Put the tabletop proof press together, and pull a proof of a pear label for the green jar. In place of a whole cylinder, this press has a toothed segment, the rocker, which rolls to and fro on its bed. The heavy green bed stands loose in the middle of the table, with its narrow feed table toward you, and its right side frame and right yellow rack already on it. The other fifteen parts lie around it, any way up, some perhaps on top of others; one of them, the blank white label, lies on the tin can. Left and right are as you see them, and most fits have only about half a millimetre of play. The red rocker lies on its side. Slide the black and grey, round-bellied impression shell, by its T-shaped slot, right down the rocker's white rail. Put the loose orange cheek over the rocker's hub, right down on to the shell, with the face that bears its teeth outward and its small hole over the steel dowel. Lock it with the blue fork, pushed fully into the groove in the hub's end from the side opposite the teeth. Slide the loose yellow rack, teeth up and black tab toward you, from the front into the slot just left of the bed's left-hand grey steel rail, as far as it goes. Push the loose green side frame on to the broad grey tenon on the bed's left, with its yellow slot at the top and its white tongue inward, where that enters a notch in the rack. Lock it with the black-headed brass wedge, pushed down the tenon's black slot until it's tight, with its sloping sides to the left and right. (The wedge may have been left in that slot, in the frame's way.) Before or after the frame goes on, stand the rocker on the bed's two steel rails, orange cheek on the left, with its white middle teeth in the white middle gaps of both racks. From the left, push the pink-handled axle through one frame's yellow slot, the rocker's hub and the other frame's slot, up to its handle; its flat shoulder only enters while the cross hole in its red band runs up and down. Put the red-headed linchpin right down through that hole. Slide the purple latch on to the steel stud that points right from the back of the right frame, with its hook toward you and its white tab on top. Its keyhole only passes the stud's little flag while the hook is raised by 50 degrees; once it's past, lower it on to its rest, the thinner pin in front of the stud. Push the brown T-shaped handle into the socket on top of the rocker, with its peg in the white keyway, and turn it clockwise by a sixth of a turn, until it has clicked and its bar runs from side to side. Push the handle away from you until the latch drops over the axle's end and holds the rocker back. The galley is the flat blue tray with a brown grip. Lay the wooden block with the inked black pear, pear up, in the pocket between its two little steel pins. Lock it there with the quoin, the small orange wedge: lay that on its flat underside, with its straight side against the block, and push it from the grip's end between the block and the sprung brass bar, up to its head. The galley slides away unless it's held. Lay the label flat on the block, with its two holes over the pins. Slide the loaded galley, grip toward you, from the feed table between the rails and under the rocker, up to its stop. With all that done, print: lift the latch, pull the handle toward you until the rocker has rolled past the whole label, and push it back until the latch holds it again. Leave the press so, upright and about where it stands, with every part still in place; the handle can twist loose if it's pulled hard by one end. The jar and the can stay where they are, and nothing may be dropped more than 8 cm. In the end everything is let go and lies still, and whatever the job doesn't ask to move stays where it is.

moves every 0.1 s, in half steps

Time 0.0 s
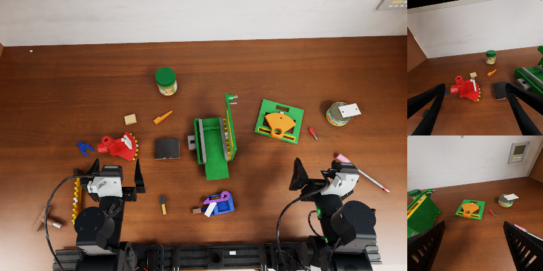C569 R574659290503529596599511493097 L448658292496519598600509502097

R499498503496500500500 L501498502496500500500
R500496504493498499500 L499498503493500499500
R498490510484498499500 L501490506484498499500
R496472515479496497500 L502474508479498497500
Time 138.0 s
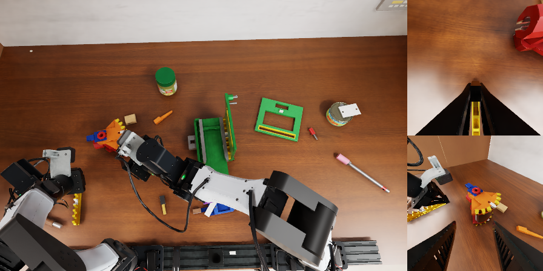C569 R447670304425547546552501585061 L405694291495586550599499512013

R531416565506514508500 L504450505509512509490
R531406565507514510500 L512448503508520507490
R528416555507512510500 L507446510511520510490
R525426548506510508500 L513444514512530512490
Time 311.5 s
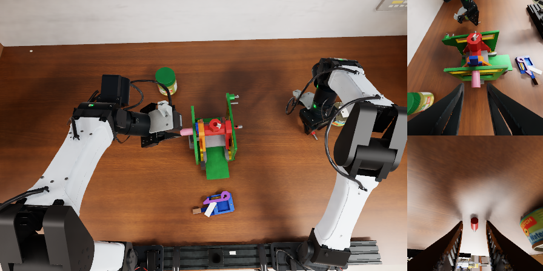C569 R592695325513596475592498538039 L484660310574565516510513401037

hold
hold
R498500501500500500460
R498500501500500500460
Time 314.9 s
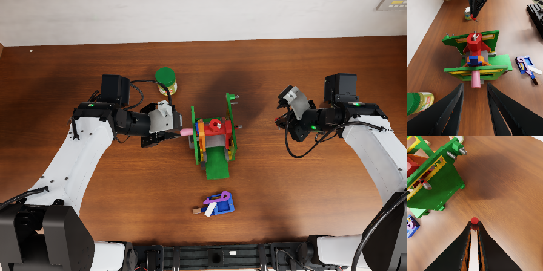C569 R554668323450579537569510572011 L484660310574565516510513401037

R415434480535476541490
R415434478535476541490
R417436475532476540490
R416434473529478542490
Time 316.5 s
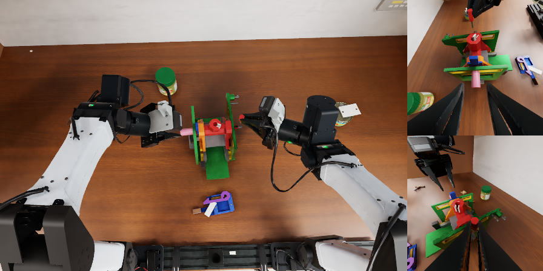C569 R527655320416530545546498589011 L484660310574565516510513401037

R483508488496496506490
R486504489495496504490
R490500489495496503490
R491494491
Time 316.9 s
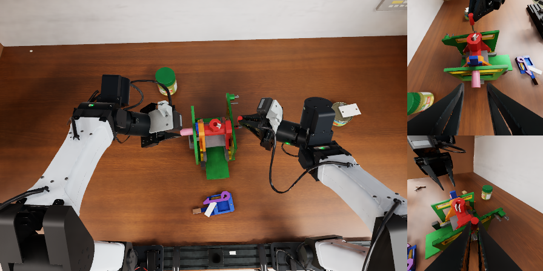C569 R526656319415530544546499589011 L484660310574565516510513401037

R491494491
R491494491
R491494491
R494494492
R497492495
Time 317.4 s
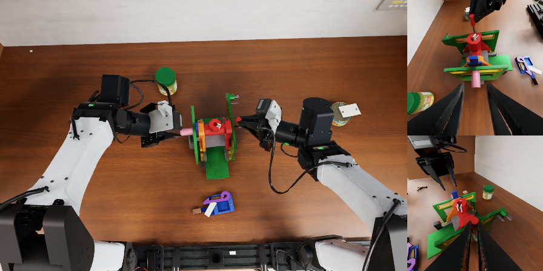C569 R525656319415530543545500589011 L484660310574565516510513401037

R498492496
R498492496
R499492498
R500492500
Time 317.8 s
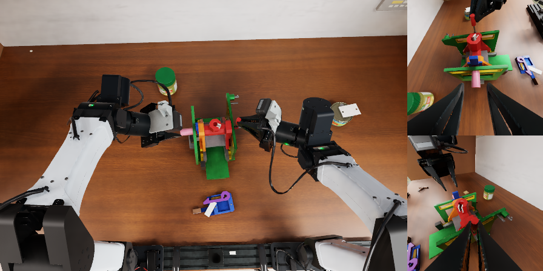C569 R525656318414530542545501590011 L484660310574565516510513401037

R500494500
hold
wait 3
R499502503496500502490
R498504505492500502490
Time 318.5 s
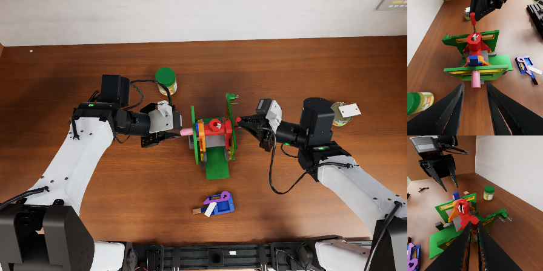C569 R525656318414530542544501590011 L484660310574565516510513401037

R498504505492500502490
R497502508
R498498510
R498498510
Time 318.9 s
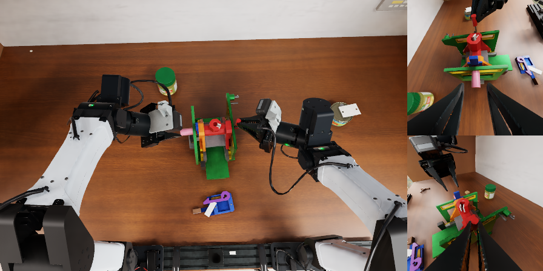C569 R525656318414531541545504589011 L484660310574565516510513401037

R498498510
R498498510
R500500509
R498500505
R499500503
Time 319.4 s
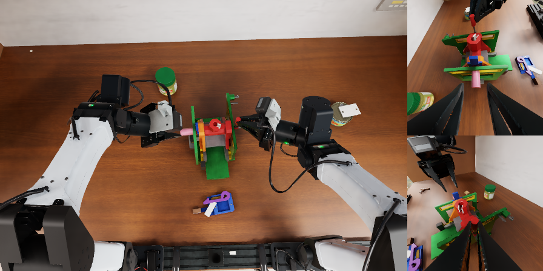C569 R525656318414531541544504589011 L484660310574565516510513401037

hold
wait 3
R501502502496500500490
R502504504493500499490
R501508502493500499490
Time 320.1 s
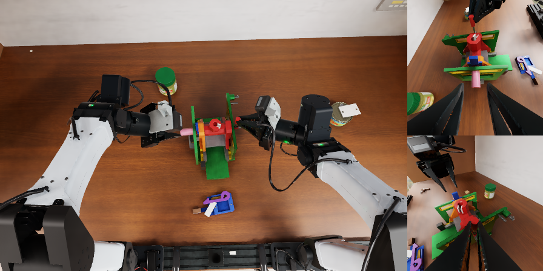C569 R524656319414532540544506589011 L484660310574565516510513401037

R501508502
R502510499
R502510499
R502510499
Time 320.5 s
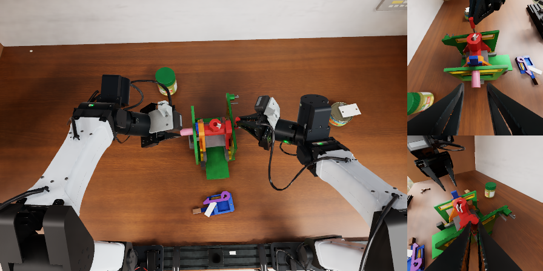C569 R524658319414533540544508589011 L484660310574565516510513401037

R501512497
R503508496
R502508495
R502508495
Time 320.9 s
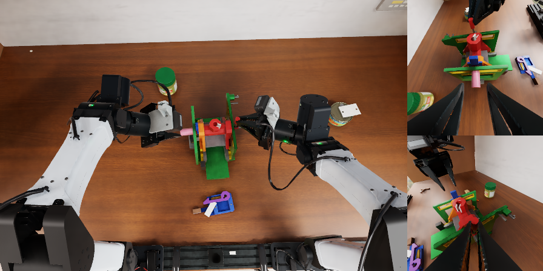C569 R524658319414532540544507589011 L484660310574565516510513401037

R502510495
R502508495
R502510495
R502510495
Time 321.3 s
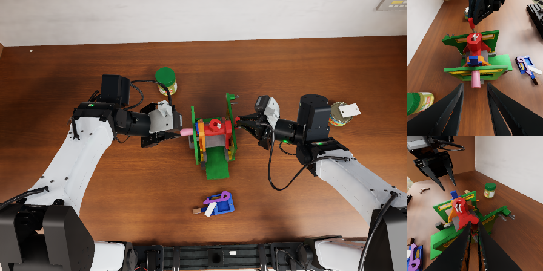C569 R524658319414532540544507589011 L484660310574565516510513401037

R502510495
R502508495
R502504499
R502500499
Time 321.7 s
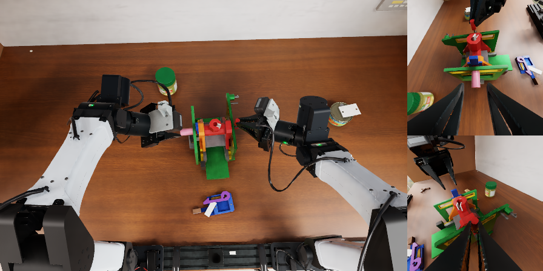C569 R524659319414533540544508589011 L484660310574565516510513401037

R503500501
R502504499
R500510500
R500516500
R502520499
R502514499
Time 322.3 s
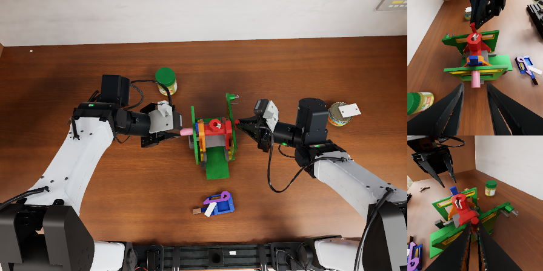C569 R524661319414532540544508589011 L484660310574565516510513401037

R502510499
R502510499
R500510500
R500508500
